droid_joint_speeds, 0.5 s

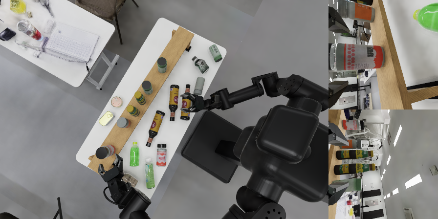R joints 1 -30 50 -98 -15 -35 -22, 397 -23 229, 85 45 28, 49 -87 -8, 72. L joints -100 71 -136 -78 -89 9 20, 581 444 225, 78 -39 -49, 45 89 0, 89. Camera 397 176 1124, 7 -12 -99, -86 -51 0

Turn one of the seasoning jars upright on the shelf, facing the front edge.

[0.00, 0.00, 0.00, 0.00, 0.00, 0.00, 0.00, 0.32, 0.25, -0.32, 0.06, 0.33, 0.20, 0.11, 0.03, 0.16]
